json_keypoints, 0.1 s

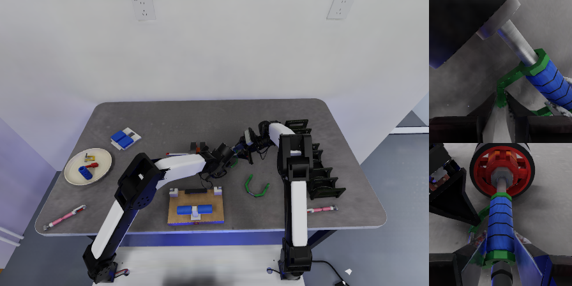R 453 -142 55, -3 87 -50, 100 3 0, 28. L 408 -93 27, 57 -18 -80, 53 -66 53, 8. Camera -126 -53 815, 64 -1 -76, -1 -100 0
{"right": {"points": [455.8, -245.9, 115.3, 428.7, -142.6, 55.4, 476.8, -141.3, 55.3]}, "left": {"points": [340.2, -70.7, 123.4, 415.4, -101.9, 34.2, 400.7, -83.7, 19.7]}}

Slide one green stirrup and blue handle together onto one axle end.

{"right": {"points": [455.6, -245.2, 115.4, 419.9, -142.3, 55.1, 486.1, -140.5, 55.4]}, "left": {"points": [340.1, -70.5, 123.3, 413.2, -99.3, 32.1, 402.6, -86.1, 21.6]}}
